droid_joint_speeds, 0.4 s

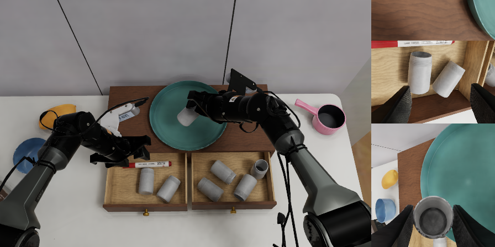R joints 18 115 -96 39 43 9, 483 -53 216, 41 60 -69, -8 -73 -68, 39. L joints -14 114 -86 -26 64 -12, 375 110 146, 0 -42 -91, 13 -90 41, 57. Camera 76 -25 969, 43 0 -90, -2 -100 -2

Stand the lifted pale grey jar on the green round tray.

[0.06, 0.28, -0.36, -0.68, -0.16, -0.52, 0.74, -0.09, 0.10, -0.08, 0.20, 0.03, 0.08, 0.44]
